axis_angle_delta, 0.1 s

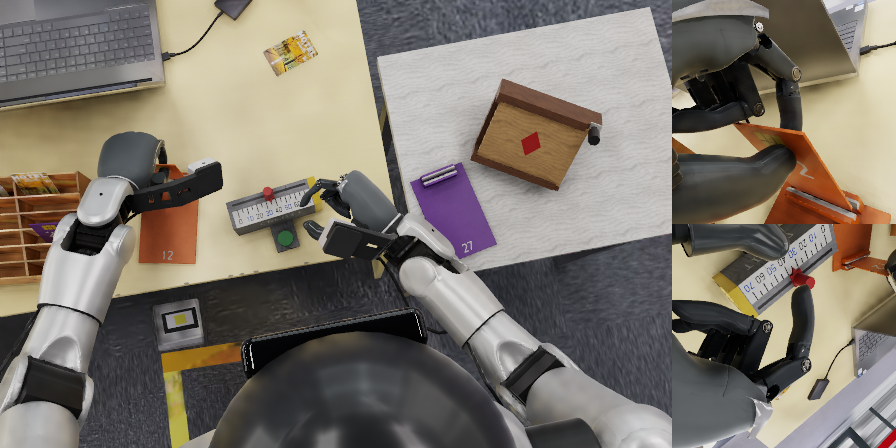R 356 -22 167, 10 91 -41, 96 3 29, 21, tips 48 114 102, 42 137 120, 16 103 60, 2 115 66, -20 114 63. L 487 191 83, 0 -4 -100, -98 19 -1, 0, tips 58 -133 90, 44 -136 105, 21 -111 51, 1 -118 56, -19 -119 55. Camera 153 -28 1260, 16 -3 -99, -19 -98 0

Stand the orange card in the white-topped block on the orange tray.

right rotation: -0.49 -0.55 -0.68 0.1; gripper: 2.6; thumb: 0.0 0.1 -0.1; index: 0.0 -0.1 0.0; ring: 0.0 0.0 0.0
left position: 0.0 0.0 -0.4; rotation: 0.53 -0.22 -0.82 0.3; thumb: 0.0 0.0 0.0
